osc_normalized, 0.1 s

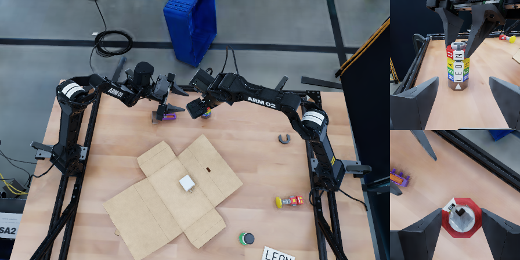R 262 -19 90, 30 23 -93, 59 -81 -1, 44. L 271 67 76, -16 -97 -20, -99 16 1, 61. Camera -224 7 992, 38 1 -92, 5 -100 1

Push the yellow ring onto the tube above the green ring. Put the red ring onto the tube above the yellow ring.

[0.001, -0.001, -0.012, 0.000, 0.000, 0.000, 1.00, 0.000, 0.000, 0.000, 0.000, 0.000, 0.000, -0.55]
